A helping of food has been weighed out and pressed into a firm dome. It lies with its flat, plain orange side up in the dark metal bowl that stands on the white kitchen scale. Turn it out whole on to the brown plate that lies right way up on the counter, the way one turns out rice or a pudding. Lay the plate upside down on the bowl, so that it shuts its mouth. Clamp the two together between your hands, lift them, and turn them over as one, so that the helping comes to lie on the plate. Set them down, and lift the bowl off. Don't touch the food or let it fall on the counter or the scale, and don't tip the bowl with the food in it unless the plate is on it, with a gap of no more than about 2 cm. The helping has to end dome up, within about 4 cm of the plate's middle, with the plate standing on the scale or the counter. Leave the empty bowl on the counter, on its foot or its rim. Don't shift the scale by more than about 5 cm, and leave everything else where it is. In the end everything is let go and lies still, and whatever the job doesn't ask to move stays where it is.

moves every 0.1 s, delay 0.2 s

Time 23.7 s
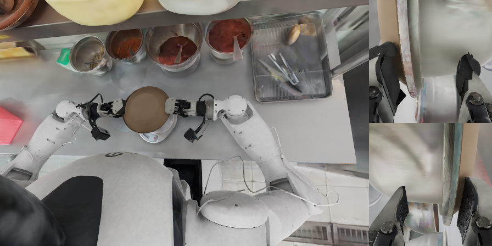C577 R463637288400503504498401513048e564628215 L428637289600503500497599486051e332613220

R495483491482499503500 L509484491482502497500
R495483491482499503500 L510484490482502497500
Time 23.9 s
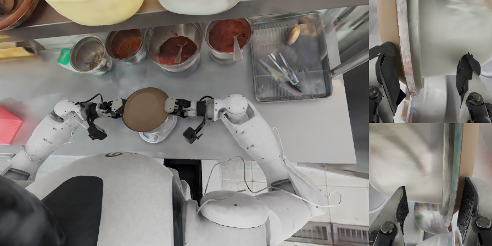C577 R463635287400503504498405530048e565627215 L428635289600503500497595469051e331611220

R495484490482498503500 L510485490482502497500
R496484490482498503500 L509484489482502497500
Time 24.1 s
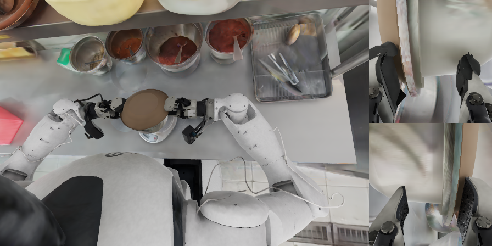C577 R464633287400503505499408540048e565626215 L428633288600503500497591460051e330610220

R496484490481498504500 L508484489481502496500
R496484491481499504500 L508484490481502496500
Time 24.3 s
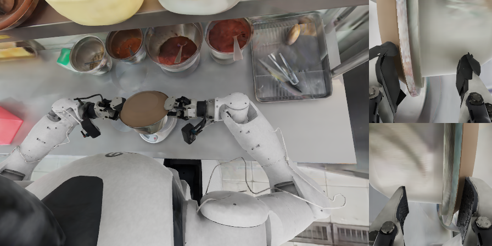C577 R464632286400503504499415553048e566626214 L428632288600503500497585447051e329609220

R496486492482499503500 L508486492482502497500
R495487492482499503500e505494502 L508487492482502497500
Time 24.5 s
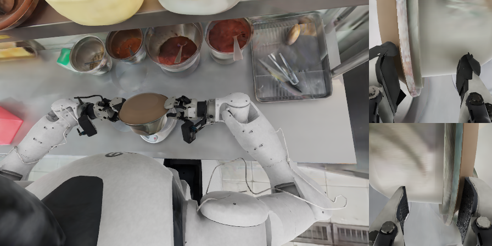C577 R464630285400503504500424565047e566625214 L429631287600503500498576435050e328608220

R495489493482499503500e508491505 L507488493482502497500
R495491492481498503500 L507489493482502497500
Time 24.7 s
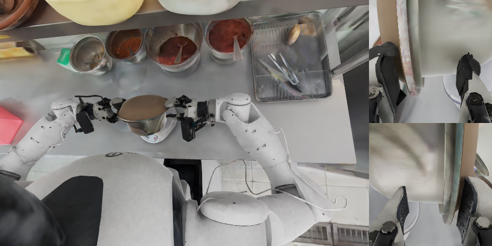C577 R465629285400503505502434575047e567625213 L429630286600503500498566425051e328607220

R495492492481498503505 L507490493482502497500
R495491493481498503500e508489507 L507490494482501497500
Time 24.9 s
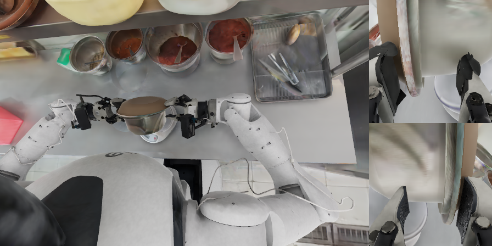C577 R465628285400502505503445583047e568623214 L429629286600503499498554416051e328606220

R494491493481499503500e511484510 L507490494482501497500
R494493493481498502500 L507490493482502497500e495488507
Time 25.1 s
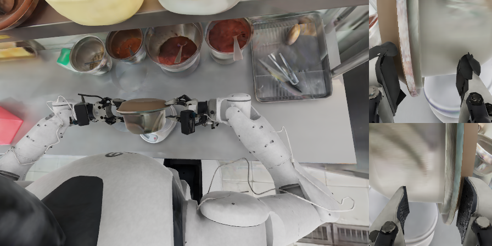C577 R465628285400502504503457590046e569622214 L429629286600503499498542409051e328606220

R495493493481498502500 L507490493481502497500e493485510
R495493492481498502500e509485509 L507490493481502498500
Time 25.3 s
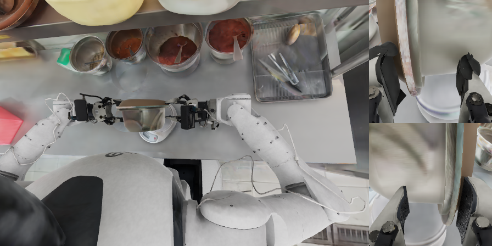C577 R465627285400502505504471596046e571619216 L429629286600503500499528404050e327605220

R495494492481499502500e510482510 L507490494482502498500
R495494493481499501500 L507491494482501497500
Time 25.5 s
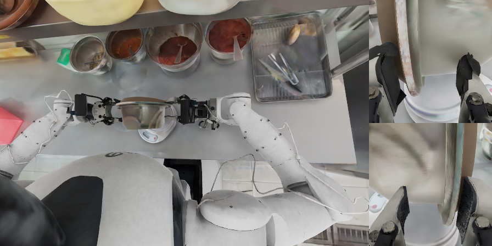C577 R465627284400501504504485599046e573617217 L429628285600503499499514401050e326602222

R495495494480498502500 L507492495482501497500e496489509
R494496494481498502500 L507493495481502497500e496488511
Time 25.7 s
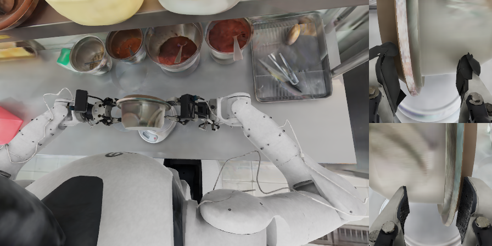C577 R465626284400502505505499600046e575613219 L429628285600503499499500400050e325600223

R494497494481499502500 L507494496481502498500
R495498494480499502500 L506495496481501498500
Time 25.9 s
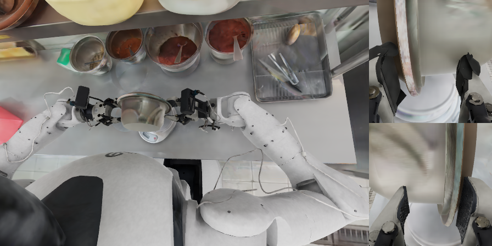C577 R465626284400502504505513599046e576611220 L429628285600503499500486401050e324598224

R496498495480499502500 L505495497482501497500
R496498496480498502500 L505496498482501497500
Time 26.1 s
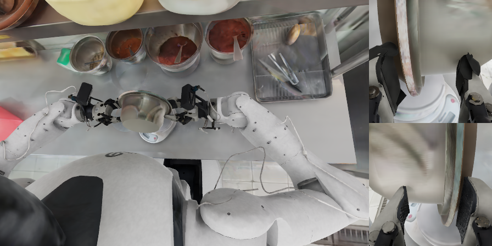C577 R465627284400502504505527596046e576610221 L429628285600503499500471404050e324596226

R495499496481498502500 L505496498481501498500
R494499496481499502500 L506497498481501498500
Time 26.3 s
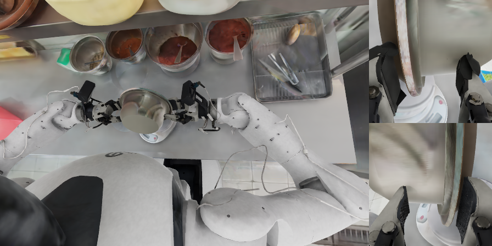C577 R465627284400502504505541591046e577608222 L429629284600502499500458409050e323594227

R494499497480499501500 L506497499482501498500
R494499497480499502500 L507497499482501498500
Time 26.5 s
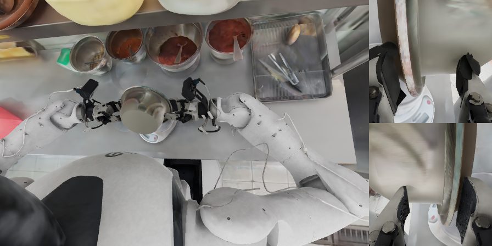C577 R465628284400502504504554584046e577608223 L429629284600502498500445417050e323593228

R494500497481499502500 L506499499482501498500
R494503496481499502500 L506501498481501498500
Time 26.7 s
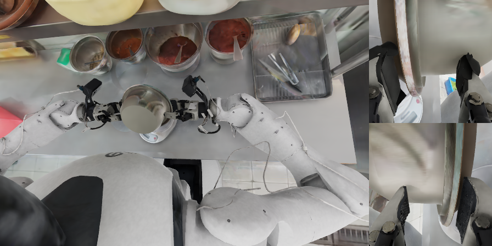C577 R465629285400502504504566575046e577607224 L429630285600502498500434425050e323593229

R494506496480499502500 L506505499481501498500
R494509497480499502500 L507508500481501498500
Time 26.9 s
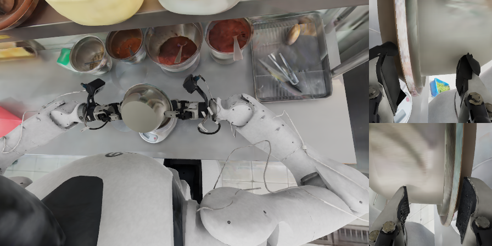C577 R465630285400502504504576565046e577607224 L429631285600502498501424435050e324592230

R493511497481499502500 L508510500481501498500
R492511497481499502500 L508510501481501498500e506517502
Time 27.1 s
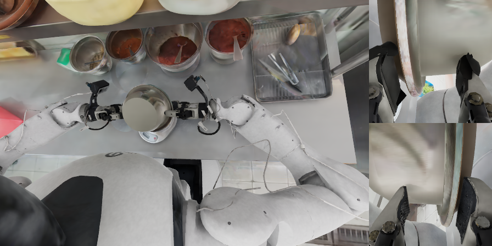C577 R465632285400502504504584554046e577608225 L429633285600502498501415447050e324593232

R492511497480498502500e492515501 L508510500481501498500e507518501
R492509497480498502500e491516501 L508509500482500497500
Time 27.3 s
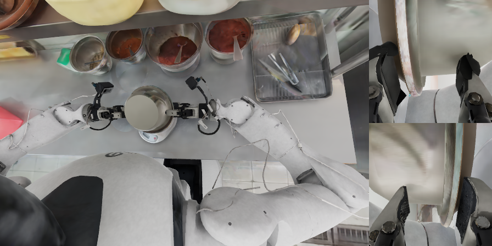C577 R465636286400502505504591541046e576609225 L429637285600503498502408460050e325595232

R492509496481499503500 L508508500482500497500
R492509496481499503500 L509509499481501497500
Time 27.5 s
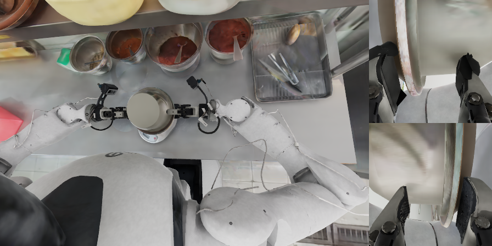C577 R465639286400503504504596527046e575611226 L429640286600503498502404473050e326598232

R491509495485498503500 L509508498486502497500
R491506495491498503500 L509506498492501498500
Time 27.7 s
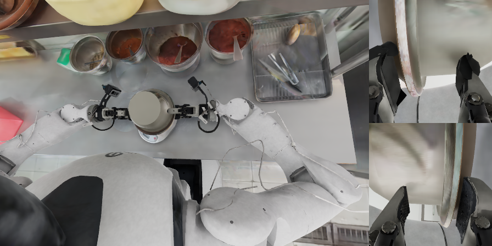C577 R465642287400503505504599514046e573613226 L429643286600503499502401487050e327600233

R491502495494499503500 L509502498495501498500
R491501494497498503500 L509500497497501497500
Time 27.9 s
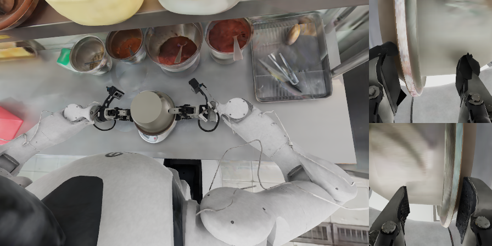C577 R465646287400503505503600505046e573615226 L429646286600503498503400496050e328601234

R491500494498498503500 L509500497499502497500
R491500494499498503500 L510500497500502497500
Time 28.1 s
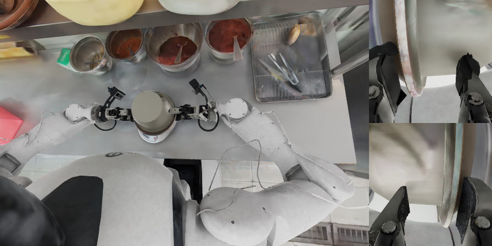C577 R465647287400503505503600502046e572615226 L429647287600503499503400499050e328602234

R491501493 L510502497
R491501492 L508502496
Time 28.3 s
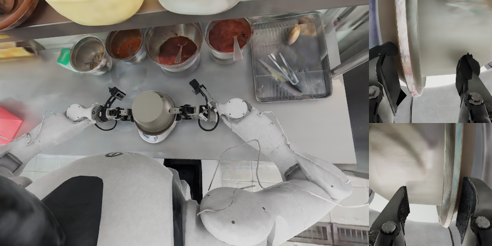C577 R465648288400502505502600501046e572616227 L429648287600502498502400499050e329603234

R491502491498498501500 L507503495
R492503491498498501500 L506505495
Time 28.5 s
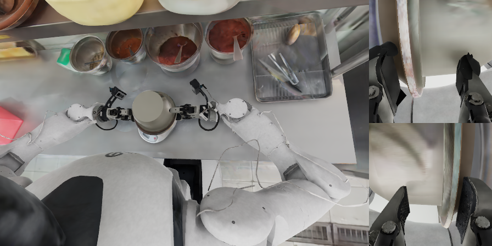C577 R466648288400501505502600502046e571616227 L430648287600501498501400498050e329603235

R492503491498498501500 L506504495
R492502491499498501500 L506504495
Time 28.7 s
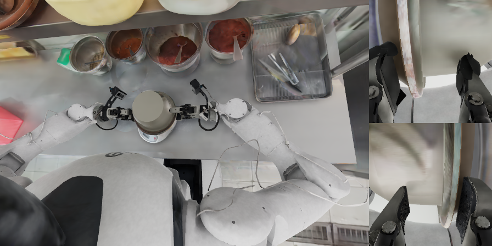C577 R466648288400501505501600502046e571617227 L430648287600500498500400498051e329604235

R492501491499497501500 L506504495
R492500491499497501500 L507504495
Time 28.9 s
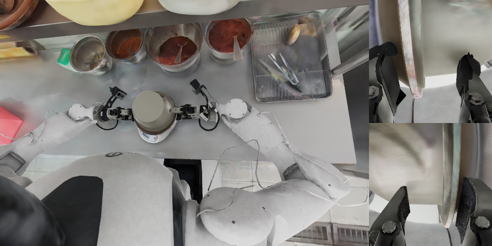C577 R466649288400501506501600502045e571617227 L430648287600500498500400498051e329604235

R492500491499498501505 L507504495
R492500491 L506504495
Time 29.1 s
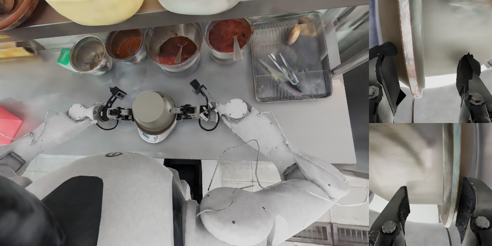C577 R466649288400501505501600502045e571617227 L430648287600500498500400498051e329604235

R492500491 L506504495
R492500491499498501500 L506504495
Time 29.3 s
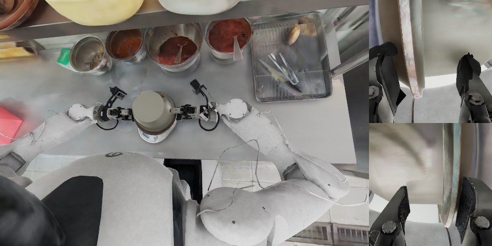C577 R466649288400501505501600502045e571617227 L430648287600500498500400498051e329604235

R492499491499497501500 L506504495
R492499491499497501500 L506504495
R492500491 L506504495
R492499492 L506504495
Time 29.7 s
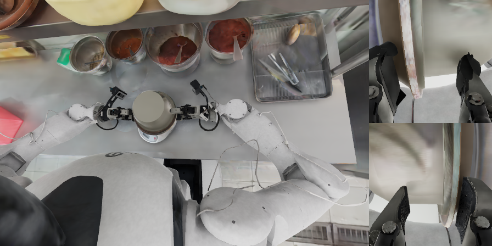C577 R466649288400501505501600502045e571617227 L430648287600500498500400498051e329604235

R492499492 L506504495
R493499492 L504504495
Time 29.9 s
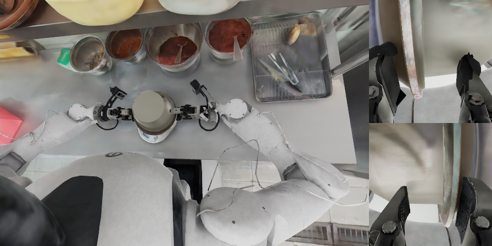C577 R466649288400501505501600502045e571617227 L430648287600500498500400498051e329604235

R495499492 L503504495
R499499492498498501514 L498504495498501500514
R504499493499499501508 L494503495
R513498496499499501508 L485500497
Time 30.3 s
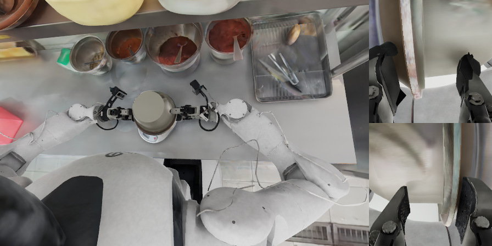C577 R465649287400501504501600501048e571617226 L430649287600500497500400499054e329604235

R521498499 L478497501500499501495
R521496502507501497507 L480495501508501504500
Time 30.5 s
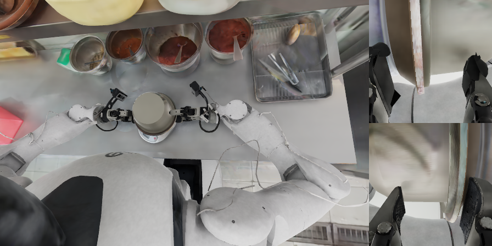C577 R466649285400500503500600501054e572616226 L428649286600500496500400500063e329604235

R519494501514501495505 L483491501516503507500
R511489500523500492513 L491486502525505511514
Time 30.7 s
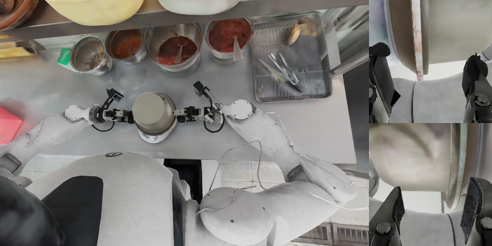C577 R472648285400501503501600504058e574613225 L422649285600503496503400496059e327601233

R505487500531501489510 L496483503532507514515
R501483500534500489516 L500480502535508515520
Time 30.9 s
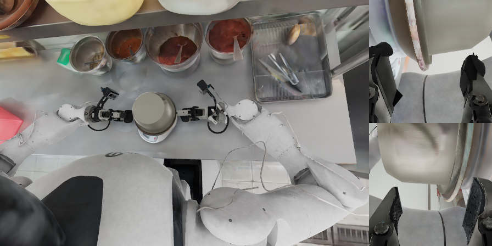C577 R474647285400505503505599515062e576610224 L420648285599509494508402484060e326598233

R501484499534500489511 L501480502535508515512e492480488
R497487498535498489518 L504483500534511514517e495487491
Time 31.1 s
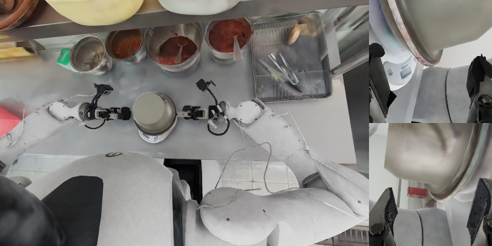C577 R475644286401513506514591538071e578605222 L419646286597522492517410460073e324593231

R494489496534496489512e504491491 L507487499533513513512
R488490495534493490518e501499494 L511490498532515513518
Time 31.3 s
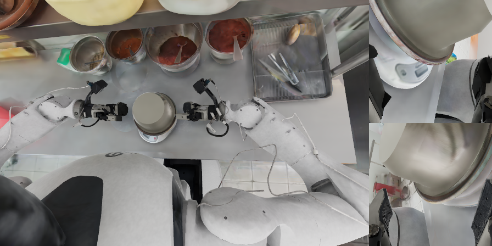C577 R475642286403520510522577560081e580601220 L419643286594534493522426437083e322589229

R485493494534492490513 L514490498532516514512
R483494494533492490519 L515490499532516513517
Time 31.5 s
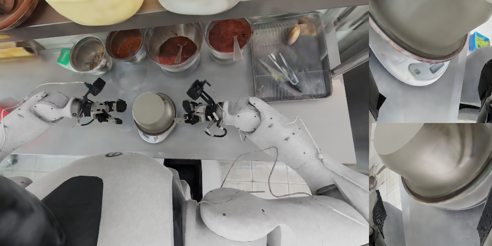C577 R473640285404526512525557578092e581599219 L420642286589545493522445419094e322587229

R482493494532492490512 L515490499531515512512
R486493496524494493512 L512492499523511509512
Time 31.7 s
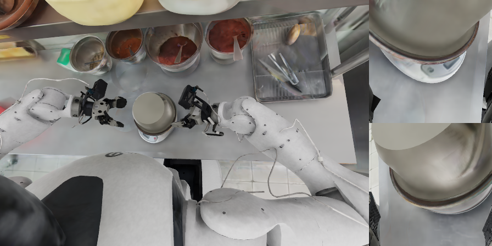C577 R470639284406532514524533591103e581600218 L422641285583556495516468407104e322587229

R490494497517496495506 L510492498516509506506
R495497499508498498500 L505495499509505503500
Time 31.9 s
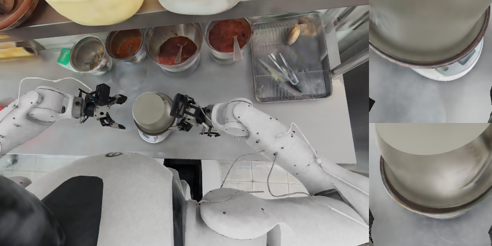C577 R467638283408536515521511597113e580600219 L424640285578563499508489401114e322587230

R497497499e498505498 L504496499503501500500
L502498500
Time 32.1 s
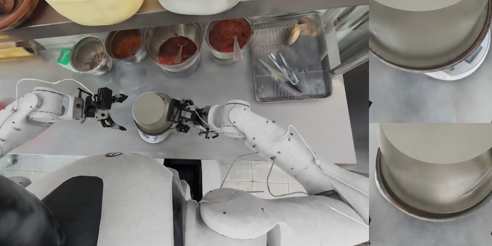C577 R465638282409538517518501598117e580601219 L426640285575566501503498400118e322587230

L501498500
L501498500
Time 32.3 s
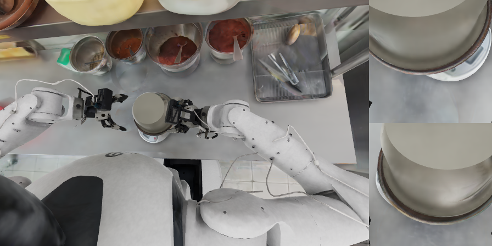C577 R465637282409537517518500598117e580602218 L426639285575566502503500400118e322587230

hold
hold
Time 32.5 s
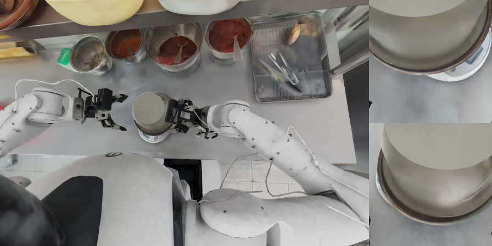C577 R465637282409537517518500598117e580602218 L426639285575566502503500400118e322586230

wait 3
R496502503 L505502502
R492504505 L510504504
R484506508 L519507506
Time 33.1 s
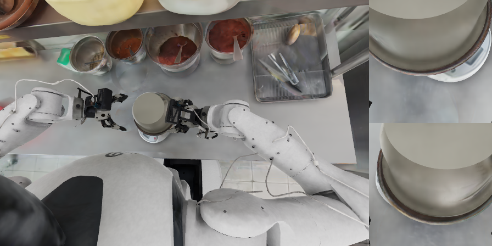C577 R465637282409537517518500598117e580603219 L427639285575566502503500400118e322587230

R478509510 L525510508
R480507509 L523508507
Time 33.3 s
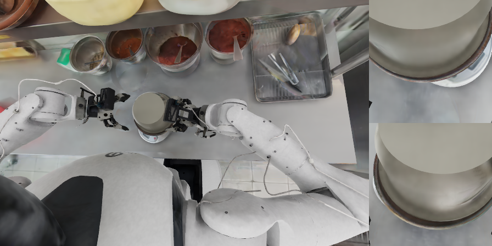C577 R463638284409537517518500598117e578606220 L429640286575566502503500400118e323590232

R485505506 L517506506
R493502503500500500495 L508503504500500500495
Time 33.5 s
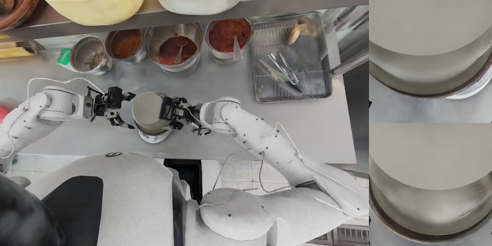C577 R459640286409537517518500598117e575612222 L434642287575566502503500400118e326596235

R497500501500500500495 L502502501500500500495
R499500501500500500490 L499501501500500501490
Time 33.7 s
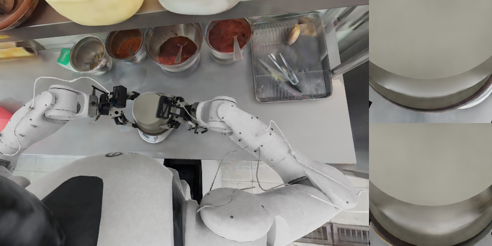C577 R456641287409537517518500598117e573615224 L437642288576565502503500400117e328599237

R499500500500500500490 L500501500500500501490
R499500499500500500490 L500501500500500500490
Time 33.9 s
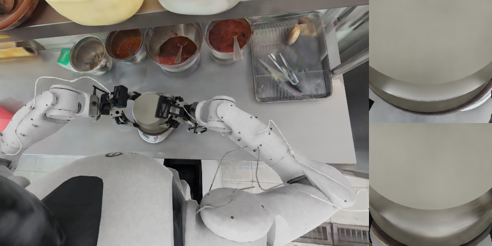C577 R456641287409537517518500598112e572616224 L438642288576565502503500400113e328599238

R499500499500500500490 L501500500500500500490
R499500500500500500490 L501500499500501500490
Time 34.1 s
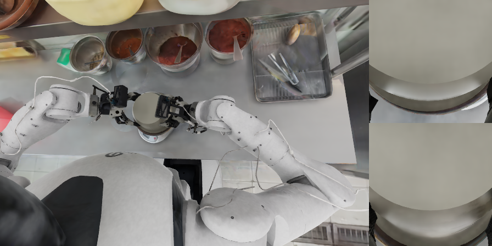C577 R456641287409537517518500598105e572616224 L438642289575566503503500400106e328599238

R499499500500500500495 L501500499499501500495
R499499500500500500490 L502500498499500500495
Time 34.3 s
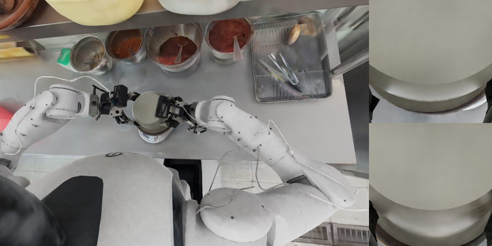C577 R456641287409537517518500598103e572616224 L437642289575566503503501400104e328599238

R499499500500500500495 L502500498500500500495
R499499499500500500495 L502500498500501500505
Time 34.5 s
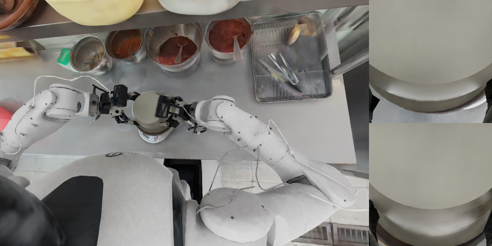C577 R456641287409537517518500598102e572616224 L437642289575566503503500400104e328599238

R499499499500500500495 L502500498
R499499499500500500505 L502500497
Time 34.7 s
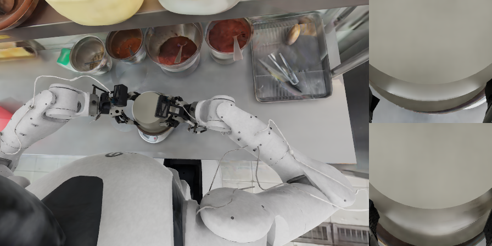C577 R456641287409538517518500598102e572616224 L437642289575566503503501400103e328599238

L502500497
L502500497
